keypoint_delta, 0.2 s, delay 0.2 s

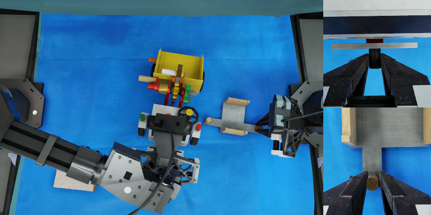R 287 628 87, -46 88 8, 18 0 98, 13. L 14 567 10, 7 95 31, 99 -2 -16, 13. Camera 657, 1 97 23, 100 -1 0

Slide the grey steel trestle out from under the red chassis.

R501501499503501511498501486 L496549481487489531512487527
